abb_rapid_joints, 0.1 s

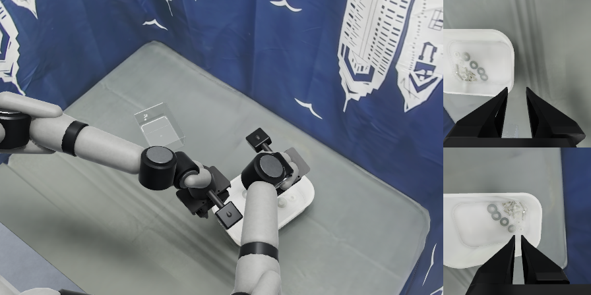R joints -45 36 -46 -84 -9 44 -55, 580 -186 112, 27 13 -95, 92 -32 22, 10. L joints -53 10 -70 -96 -12 55 -63, 421 -105 117, 2 -19 -98, -97 25 -7, 33. Camera 109 -367 1053, 42 31 -85, 60 -80 0
T_ROB_R: MoveAbsJ [-45.4,36.0,-46.0,-84.1,-8.6,43.8,-54.6], vmax, fine, tool0;
T_ROB_R: g_MoveTo 10.5;
T_ROB_L: MoveAbsJ [-53.2,10.2,-70.5,-95.6,-12.1,54.9,-63.1], vmax, fine, tool0;
T_ROB_L: g_MoveTo 33.4;

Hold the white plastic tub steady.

T_ROB_R: MoveAbsJ [-44.2,33.4,-45.3,-80.6,-10.0,42.0,-54.1], vmax, fine, tool0;
T_ROB_R: g_MoveTo 10.2;
T_ROB_L: MoveAbsJ [-50.9,1.9,-70.1,-85.4,-14.6,50.6,-63.3], vmax, fine, tool0;
T_ROB_L: g_MoveTo 26.4;
